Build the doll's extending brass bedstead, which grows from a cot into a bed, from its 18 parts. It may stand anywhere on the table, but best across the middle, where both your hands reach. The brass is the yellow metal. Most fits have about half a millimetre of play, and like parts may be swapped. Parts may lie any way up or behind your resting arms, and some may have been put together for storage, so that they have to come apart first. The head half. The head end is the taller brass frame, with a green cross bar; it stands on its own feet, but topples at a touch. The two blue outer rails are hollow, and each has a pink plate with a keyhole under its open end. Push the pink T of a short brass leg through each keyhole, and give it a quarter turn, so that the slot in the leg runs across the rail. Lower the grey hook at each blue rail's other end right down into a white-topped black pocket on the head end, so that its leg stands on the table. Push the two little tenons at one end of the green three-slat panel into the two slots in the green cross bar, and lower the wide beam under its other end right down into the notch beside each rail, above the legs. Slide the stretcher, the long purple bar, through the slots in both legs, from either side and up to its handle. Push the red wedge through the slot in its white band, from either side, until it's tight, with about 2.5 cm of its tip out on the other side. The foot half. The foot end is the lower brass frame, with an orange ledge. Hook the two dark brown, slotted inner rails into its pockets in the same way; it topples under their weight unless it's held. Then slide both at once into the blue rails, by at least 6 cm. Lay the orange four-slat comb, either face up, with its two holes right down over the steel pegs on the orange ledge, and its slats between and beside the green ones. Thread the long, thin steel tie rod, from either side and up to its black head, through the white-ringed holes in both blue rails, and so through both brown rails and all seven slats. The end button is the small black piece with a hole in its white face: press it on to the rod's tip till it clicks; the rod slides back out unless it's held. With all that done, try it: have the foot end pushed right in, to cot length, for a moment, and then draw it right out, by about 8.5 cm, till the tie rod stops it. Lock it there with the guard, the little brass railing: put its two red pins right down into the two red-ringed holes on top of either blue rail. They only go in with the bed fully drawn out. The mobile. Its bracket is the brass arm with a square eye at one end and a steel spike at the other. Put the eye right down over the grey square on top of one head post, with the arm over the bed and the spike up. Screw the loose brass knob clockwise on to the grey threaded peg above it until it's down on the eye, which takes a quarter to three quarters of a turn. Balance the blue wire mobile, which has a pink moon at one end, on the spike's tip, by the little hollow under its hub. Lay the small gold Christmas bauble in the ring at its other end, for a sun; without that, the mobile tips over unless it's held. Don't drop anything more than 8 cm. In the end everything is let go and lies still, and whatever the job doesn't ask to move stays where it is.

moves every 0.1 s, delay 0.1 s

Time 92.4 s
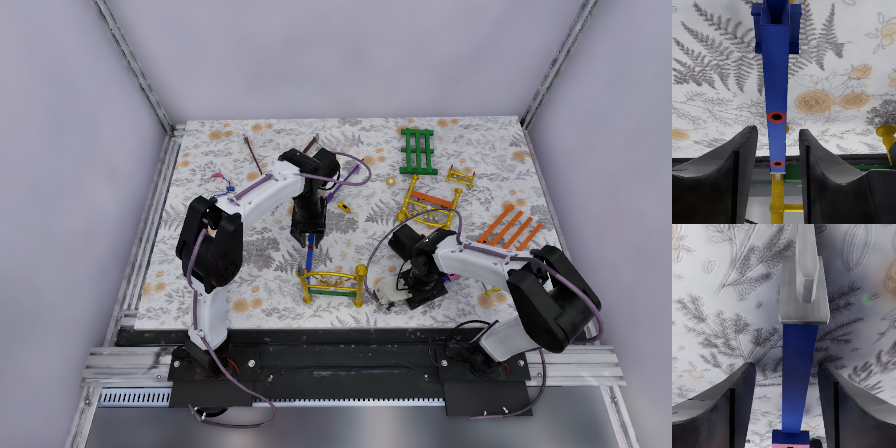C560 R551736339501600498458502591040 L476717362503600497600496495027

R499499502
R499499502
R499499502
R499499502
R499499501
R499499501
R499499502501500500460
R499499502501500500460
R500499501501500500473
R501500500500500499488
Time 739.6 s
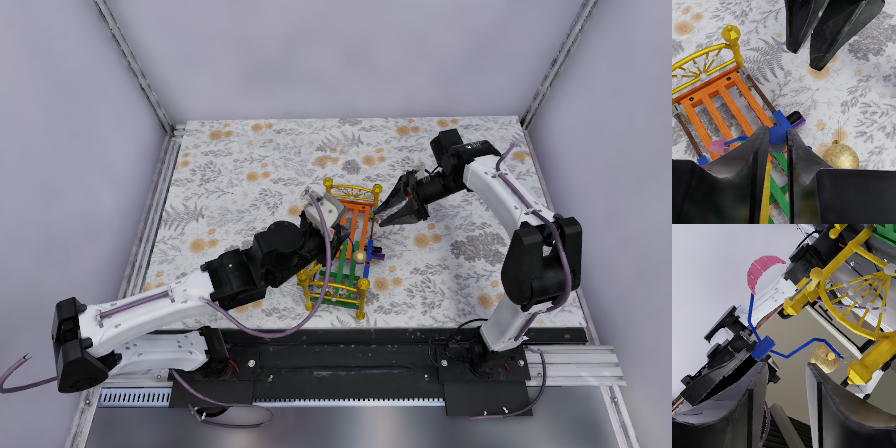C560 R514678356413547487547572448025 L497670347569525568571499429012

L493512507499493501490
R500502501 L494513506499494501490
L495513504499495501490
L495513504499495502490
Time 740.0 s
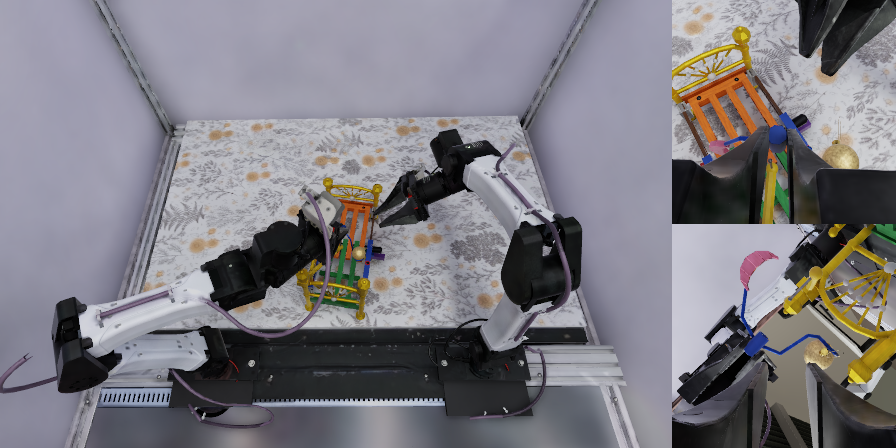C560 R514678356413547487547571448025 L496670347567524570573498432012

L495512504499496502490
L497508503
L499505502
L500503500
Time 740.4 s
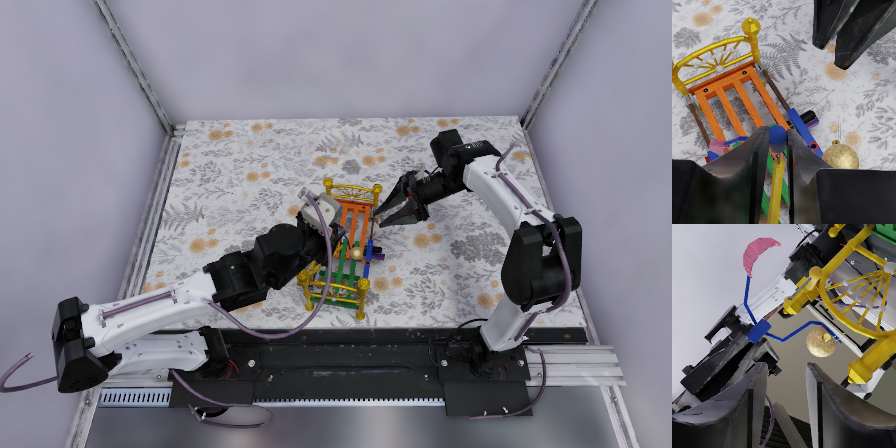C560 R514678356413547487547571448025 L495673348564526573575499434012

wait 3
L501502500
L501503499
L501505499
L501507499
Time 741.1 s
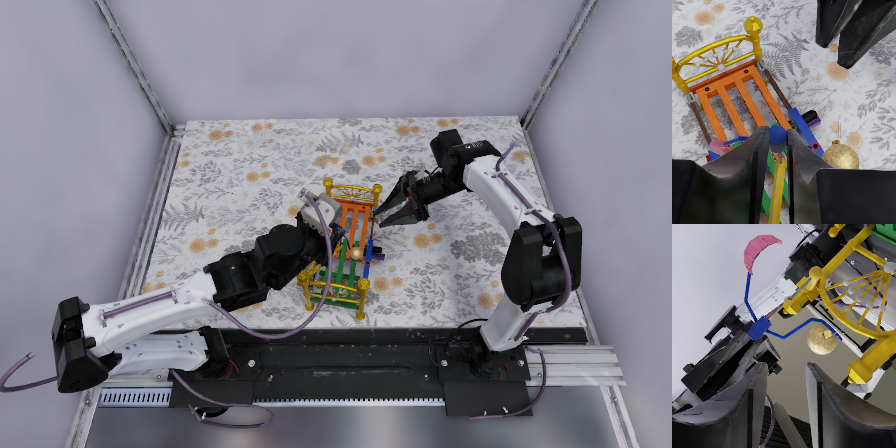C560 R514678356413547487547571448025 L495674348564526573576499434012

L501508499
L501508499
L501508499
L502507499
